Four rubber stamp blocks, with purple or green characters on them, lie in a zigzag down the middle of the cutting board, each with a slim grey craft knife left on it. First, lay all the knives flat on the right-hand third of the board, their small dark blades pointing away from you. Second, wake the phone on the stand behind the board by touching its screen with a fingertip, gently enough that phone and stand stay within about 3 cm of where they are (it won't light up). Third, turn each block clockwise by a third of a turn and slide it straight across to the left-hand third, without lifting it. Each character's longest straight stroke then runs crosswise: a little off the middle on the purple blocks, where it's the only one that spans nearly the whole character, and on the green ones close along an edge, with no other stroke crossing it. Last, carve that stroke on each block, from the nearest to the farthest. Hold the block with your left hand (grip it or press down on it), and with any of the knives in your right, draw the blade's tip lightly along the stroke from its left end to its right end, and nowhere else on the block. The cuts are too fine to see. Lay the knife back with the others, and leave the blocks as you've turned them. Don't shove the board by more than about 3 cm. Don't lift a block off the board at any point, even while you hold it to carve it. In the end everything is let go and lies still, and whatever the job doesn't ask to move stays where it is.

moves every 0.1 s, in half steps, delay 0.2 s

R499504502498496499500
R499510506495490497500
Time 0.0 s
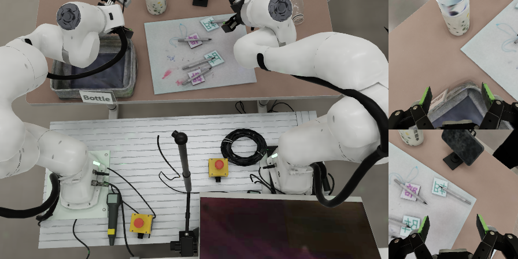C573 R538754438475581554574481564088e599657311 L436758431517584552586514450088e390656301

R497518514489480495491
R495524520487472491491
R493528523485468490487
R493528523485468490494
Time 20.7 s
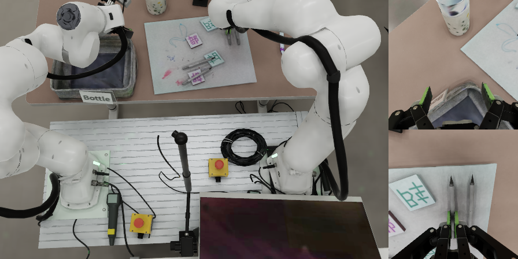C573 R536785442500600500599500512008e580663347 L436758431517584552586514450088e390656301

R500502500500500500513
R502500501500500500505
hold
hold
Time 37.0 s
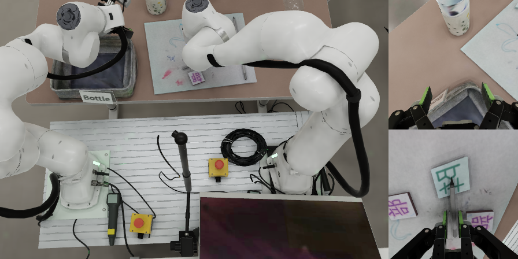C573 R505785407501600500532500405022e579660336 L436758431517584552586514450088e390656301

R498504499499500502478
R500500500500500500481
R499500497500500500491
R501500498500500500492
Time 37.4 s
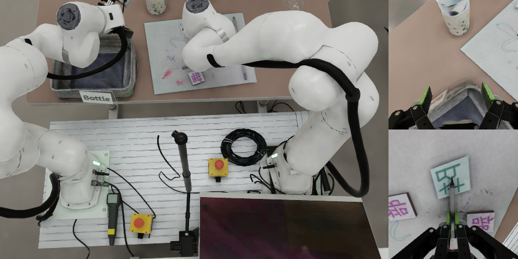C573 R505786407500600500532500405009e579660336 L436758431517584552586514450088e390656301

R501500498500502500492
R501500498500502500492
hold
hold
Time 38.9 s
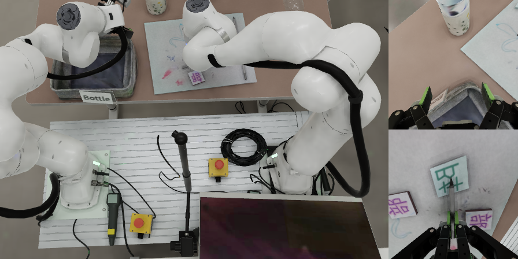C573 R505783406500600500535500406008e581660334 L436758431517584552586514450088e390656301

R535480497499464502492
R538490496497464501492
R536492500497464501492
R534496499496464503492
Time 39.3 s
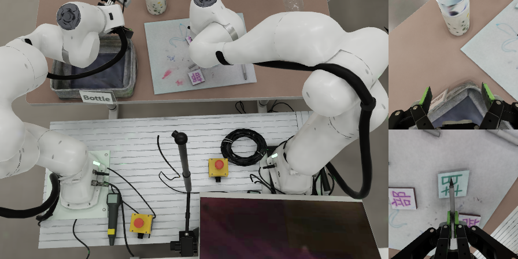C573 R511779406499600500554500416008e586658331 L436758431517584552586514450088e390656301

R535498497498464504492
R535500497498466504492
R534500499499466502492
R535500497497464501492
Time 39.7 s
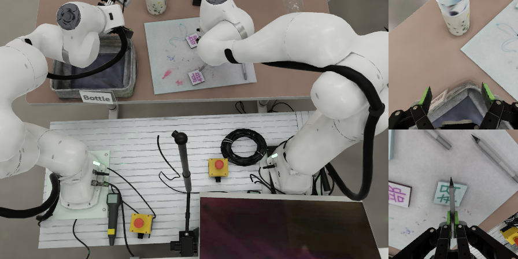C573 R518778406499600498575500434008e591657329 L436758431517584552586514450088e390656301

R535498497497464501492
R537498498497464501492
R536498500497464501492
R536500500497464501492
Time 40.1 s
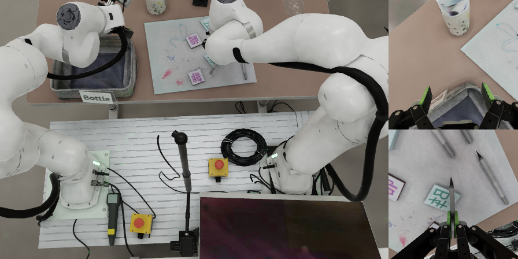C573 R526778405498600496592500460008e595657327 L436758431517584552586514450088e390656301

R536498500497464501492
R537500498497464501492
R537502498497464501492
R534510499498466499492
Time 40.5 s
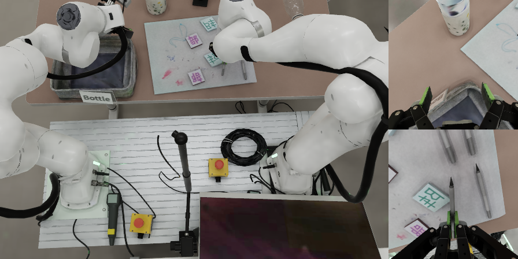C573 R532778404499600494599500483008e598657325 L436758431517584552586514450088e390656301

R530514499498472499492
R521512499498480499492
R513512502499488502492
R510514503500492500492
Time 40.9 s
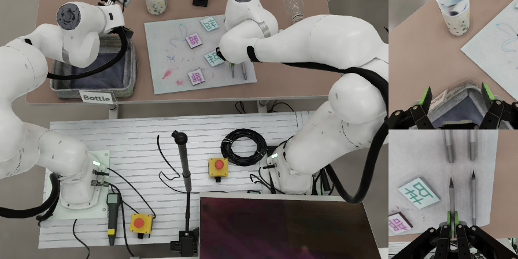C573 R539781403501600493600500508008e600657325 L436758431517584552586514450088e390656301

R508516502500492500492
R504512504
R502510505
R501512503
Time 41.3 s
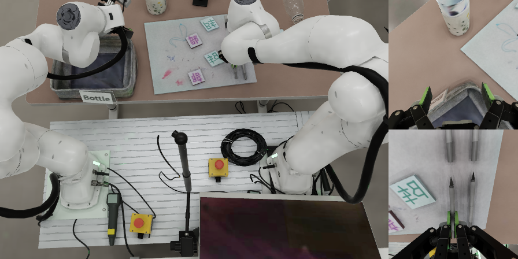C573 R541783403501600493599500512008e600657325 L436758431517584552586514450088e390656301

R501512503
R501508503
R498504504
R499502502499498502514
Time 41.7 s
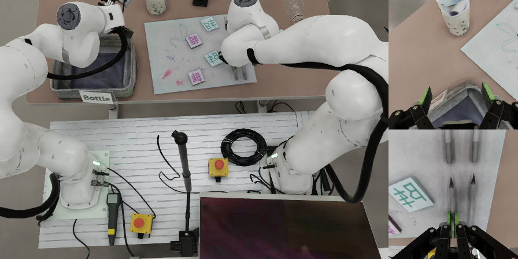C573 R541785404501600493599499513008e599657326 L436758431517584552586514450088e390656301

R499502502499498502514
R501500503500500500513
R499500502500500500505
hold
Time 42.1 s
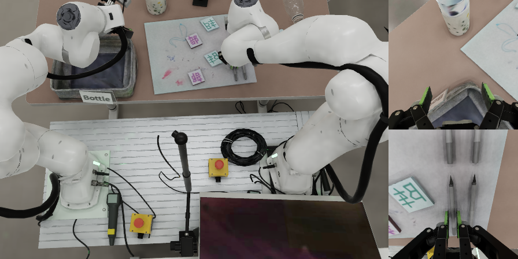C573 R541785404501600493599500513019e599657326 L436758431517584552586514450088e390656301

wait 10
R502492501 L513500506500500500495
R502484501 L526500515501498498495
R512470508 L547500527502496496482
R521462512500502500500 L556500536502494496486
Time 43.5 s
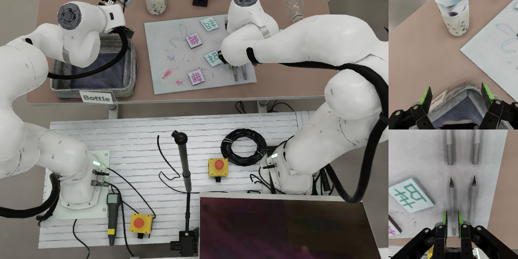C573 R541785404501600493599500513022e599657326 L437758432517584552586513450085e391656303

R523466516 L550498534500496496488
R531472522503502499500 L550498534502496496482
R539474530 L553498533502496496485
R548470535503502499500 L565500536502496496487
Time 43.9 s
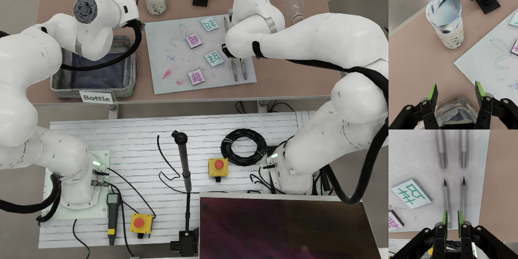C573 R544778407500600493599500512022e602657323 L448758438518583553588511453068e396656311

R549474536503504499500 L561498539500494496481
R551482536 L557498539502494496484
R553486537503502499500 L558498535502496496486
R551488541504504502500 L559500538502496496480
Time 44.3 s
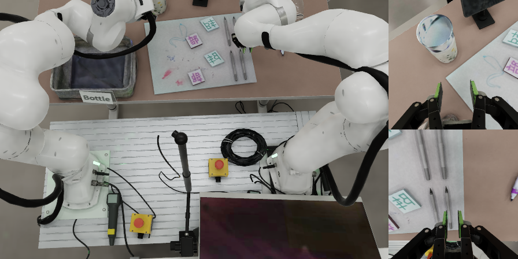C573 R555773416501600495600500509022e604657322 L462758446519582554590508456042e401657322

R551492541 L559500538502494496485
R553496542503502499500 L559498538502494496487
R549494542504504497505 L559498538502494496482
R544492537504504500505 L559498538502496496485
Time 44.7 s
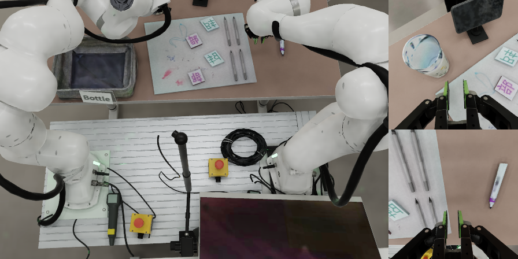C573 R566771424500600497600501507022e605657323 L475758454520580556591506459022e403660334

R543494535 L559498538502496496487
R536496527 L556502541502494496490
R522498520501502498500 L555504543503496499493
R510498512 L547504536503496499495
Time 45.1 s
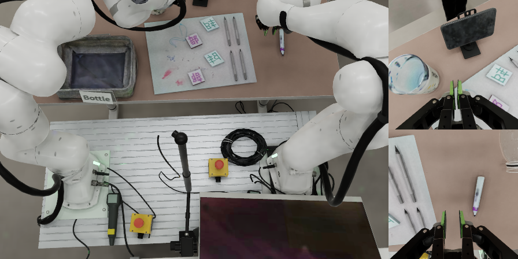C573 R575769432500600500600500505027e604657325 L487758461521579557593503462006e407664344

R508498506 L545504540502496496500
R506500501 L540506540
L535508537503496499500
L530506530
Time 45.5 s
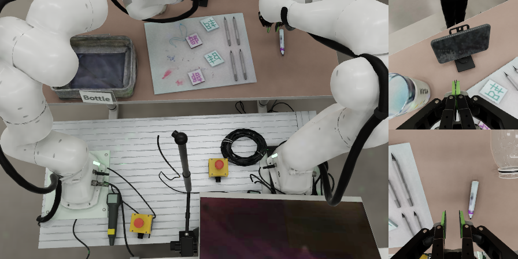C573 R576769433500600500600500504027e604657326 L496760468521578559593502464001e411669351

L524500523503498499500
L521502521
L515504519501498498500
L515502514
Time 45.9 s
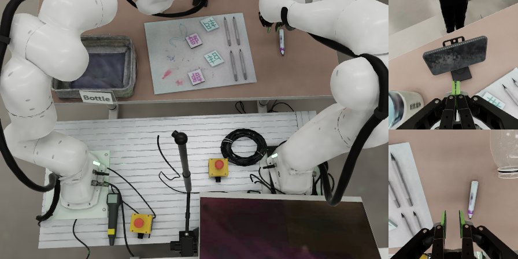C573 R576769433500600500600500504027e604657327 L502761474521578560594501466001e414674357

L511500510
L509500509
L510500512
L512500512501498498500
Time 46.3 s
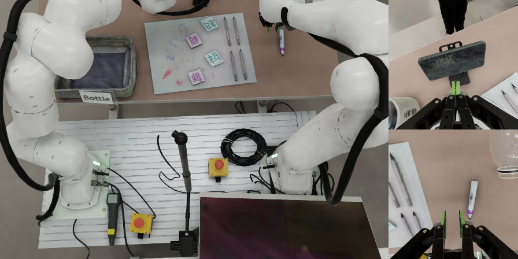C573 R576769433500600500600500504027e604657327 L505762476521577560594501466001e416676359

L511502510
L504500506
hold
hold
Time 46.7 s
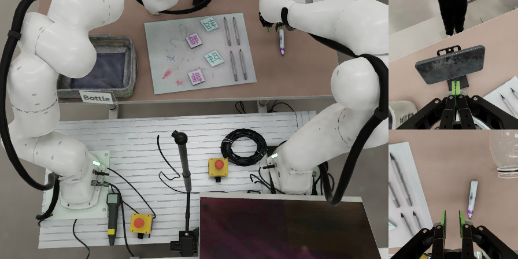C573 R576769433500600500600500504027e604657326 L507762478521577560594500467001e417678361

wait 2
L501510507
L505522513
L506530519500502500500
L506526519
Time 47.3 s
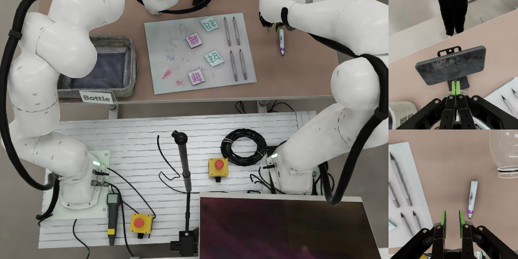C573 R576769433500600500600500504027e604657326 L507763479521577560594500467001e418679361

L504518515
L503508508
L505506507
L502506510
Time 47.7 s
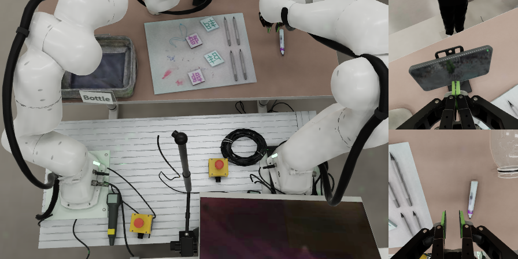C573 R576769433500600500600500504027e604657326 L508769482521577560594500466001e419683365

L501510512
L502512510
L505508509
L503508508
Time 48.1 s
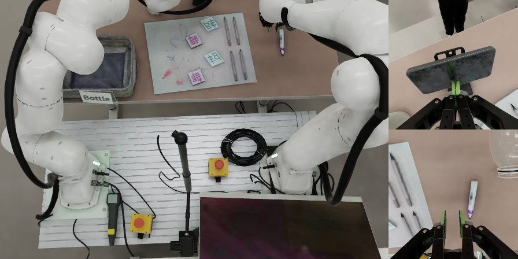C573 R576769433500600500600500504027e604657326 L508771484521577560594500466001e420684366

L503506508
L500504504
hold
hold
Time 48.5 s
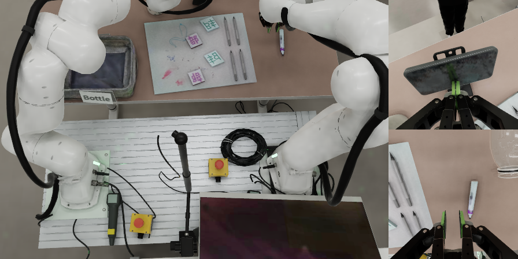C573 R576769433500600500600500504027e604657326 L508772485521577560594500466001e420685367

hold
L502498492497512501500
L500494482494524504500
L494492459481528506514
L490492439475528510514
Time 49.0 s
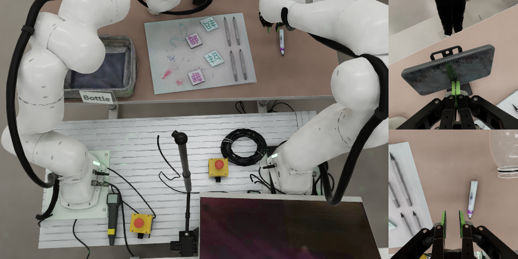C573 R576769433500600500600500504027e604657326 L509771483525578557591501458001e418685367

L493498423473524514530
L492506422477518515521
L493510443483512512517
L493508443484514510530
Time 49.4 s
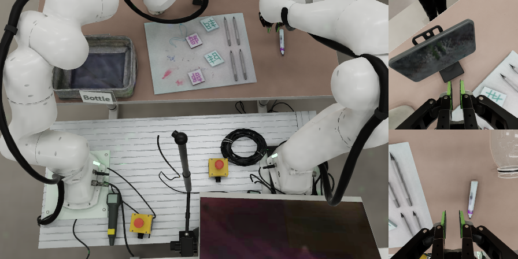C573 R576769433500600500600500504027e604657326 L507771472526588540583501445018e412681367

L489512437480516513522
L488510438480512513518
L492506440483514512528
L490512435481518515520
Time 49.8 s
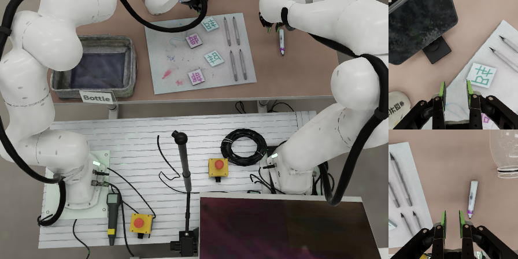C573 R576769433500600500600500504027e604657326 L505774459521594526577501436042e410679364

L491512442485514513516
L493508450488516512516
L493512450488520512508
L493514452488518512505
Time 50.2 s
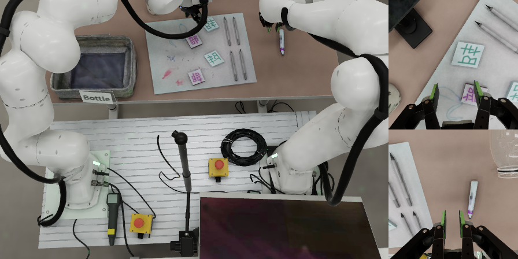C573 R576769433500600500600500504027e604657326 L503777446512598513568501427067e410677363

L495510464491516509500
L496510471494514508500
L498508477495512506500
L499506479495512506500
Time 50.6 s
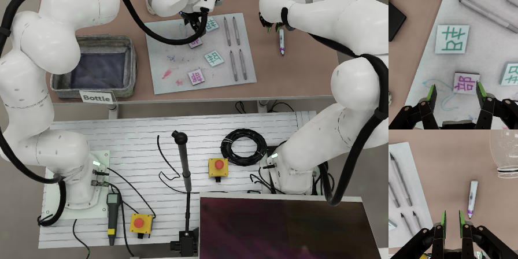C573 R576769433500600500600500504027e604657326 L502779439506600505559500419072e411677362

L497504483496510504500
L499502488498506504500
L499502488498508504500
L499504484497512505500
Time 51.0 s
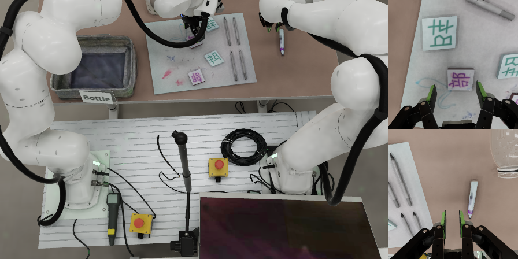C573 R576769433500600500600500504027e604657326 L501781435503600502553500415072e411677362

L499504484496512504500
L498502490497508501500
hold
hold
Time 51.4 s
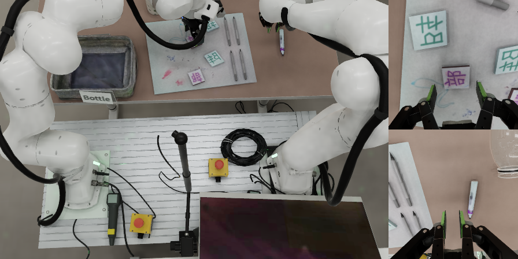C573 R576769433500600500600500504027e604657326 L501782433500600500546500411072e412677362

hold
L502498496
hold
hold
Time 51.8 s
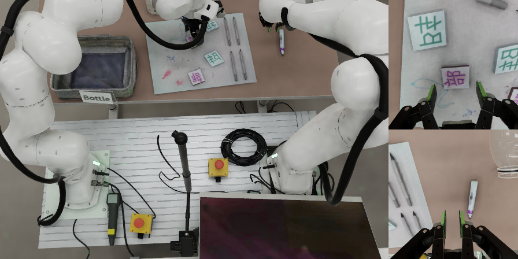C573 R576769433500600500600500504027e604657326 L501782433500600500546500411072e412677363

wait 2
L502506501
L502512501
L504512502
L503512504
L503512504
L503514504
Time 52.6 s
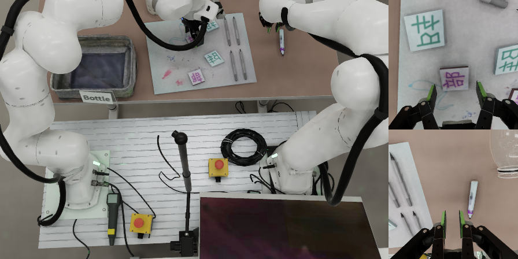C573 R576769433500600500600500504027e604657326 L501783432501600499546499411072e412678363

L503516504
L501516503
L502512501
L501510503
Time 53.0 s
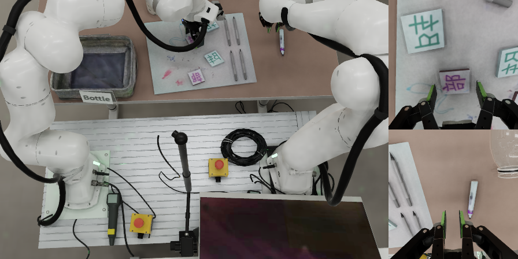C573 R576769433500600500600500504027e604657326 L501786432501600499546499411072e412679364

L501508503
L501512503
L501512503
L501512503
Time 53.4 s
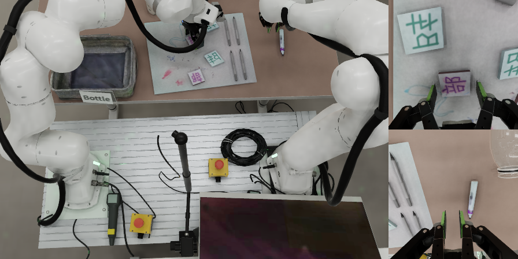C573 R576769433500600500600500504027e604657326 L501788432501600499546499411072e412679364

L501510503
L503510504
L502514501
L502516501
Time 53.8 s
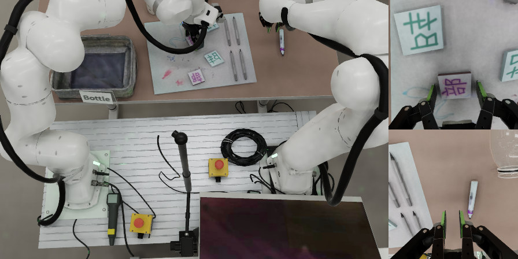C573 R576769433500600500600500504027e604657326 L501789432500600500546500411072e412680365

L500500500
hold
hold
hold
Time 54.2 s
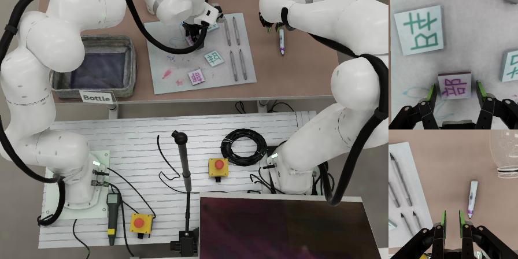C573 R576769433500600500600500504027e604657326 L501789432500600500546500411072e412680365

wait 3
L501494503500500500495
L503486504499500502495
L503488504501500503487
L500494500499500502490
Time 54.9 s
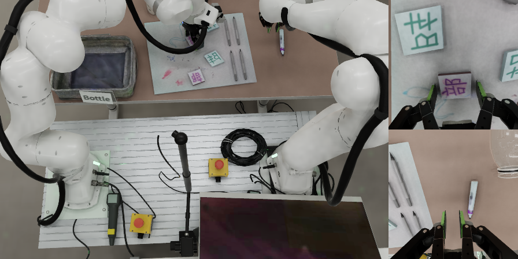C573 R576769433500600500600500504027e604657326 L502788433500600500546500411067e413679364

L500502500500500500492
hold
L500500500500518500500
L500502500500536500500
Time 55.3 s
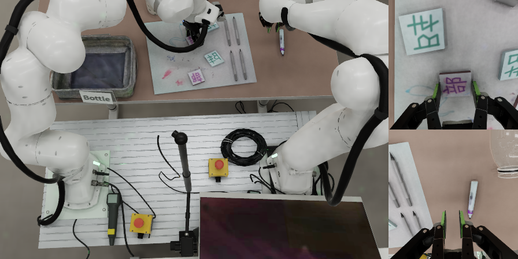C573 R576769433500600500600500504027e604657326 L502787433500600500546500411057e413679364

L500500500500556500500
L497500501500574500500
L497502501500584500500
L497502501500592500500
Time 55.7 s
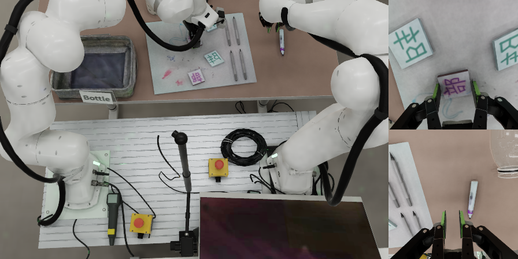C573 R576769433500600500600500504027e604657326 L502787433500600501513501401057e412680365

L500500500497594501500
L497500501497592501500
L498500504500592500500
L499500502500594500500
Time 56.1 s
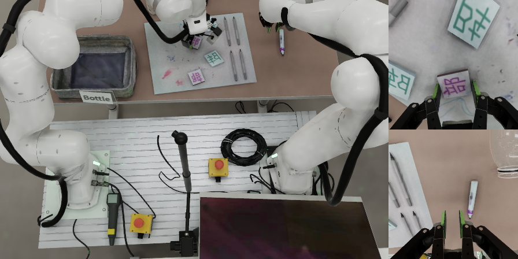C573 R576769433500600500600500504027e604657326 L502787432500600500445500417057e409681367

L498500499500582500500
L499498502498568499500
L493498501498548499500
L487498500500532500500
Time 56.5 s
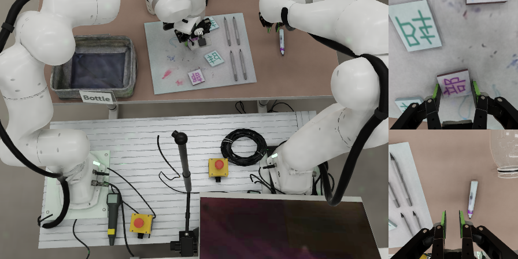C573 R576769433500600500600500504027e604657326 L502788432500600500405500468057e406683370

L474500498500518500500
L464498496500508500500
L453498495
L449498490
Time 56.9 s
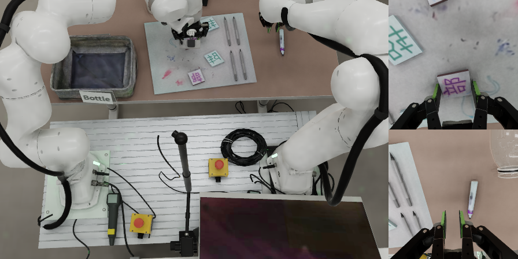C573 R576769433500600500600500504027e604657326 L498788432500600500401500489057e403682370

L451498491
L459498493
L470498494
L485498495
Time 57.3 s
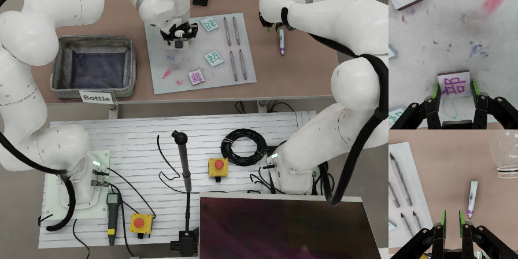C573 R576769433500600500600500504027e604657326 L488788431500600500400500490057e398678366

L486498497
L485498499
L481498497
L484498497
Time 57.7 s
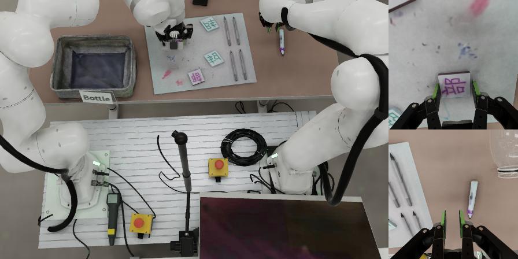C573 R576769433500600500600500504027e604657326 L484788430500600500400500490057e395676364

L488498496
L487498498500512500500
L487498498500524500500
L489498499500516500500
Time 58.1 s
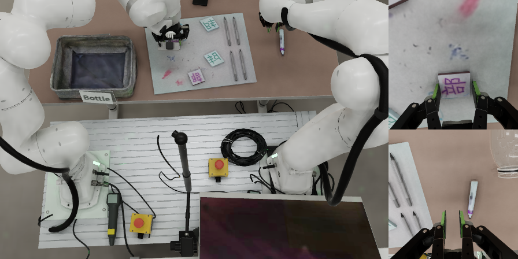C573 R576769433500600500600500504027e604657326 L481788430500600500400500492057e394674362

L496498500500516500500
L502498501500524500500
L502498501500520500500
L499498502500514500500
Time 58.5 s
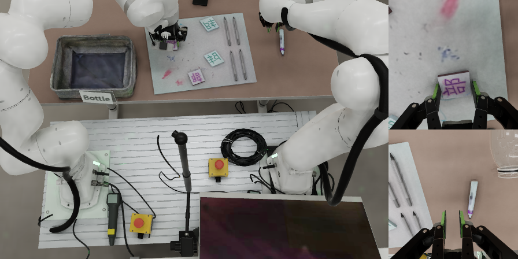C573 R576769433500600500600500504027e604657326 L479788429500600500400500508057e393674362

L499498502500508500500
hold
L499498502500500500509
L499496502500500500509
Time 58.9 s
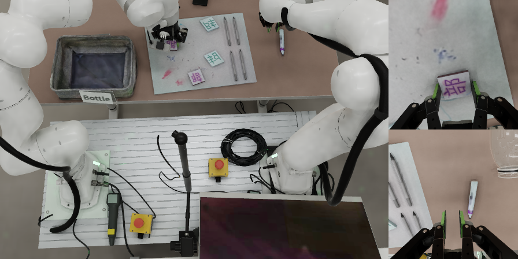C573 R576769433500600500600500504027e604657326 L479788430500600500401500517057e392674362

L499496502500500500508
hold
hold
hold
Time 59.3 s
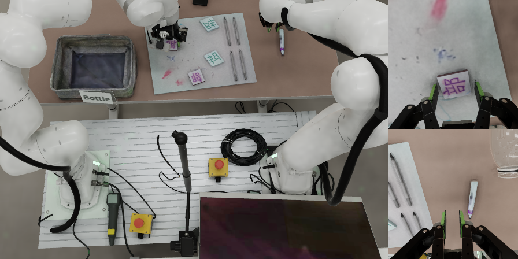C573 R576769433500600500600500504027e604657326 L479787430500600500401500517066e392674362

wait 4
L502494501
L505488503
L522480513500500500509
L539476521500500500509
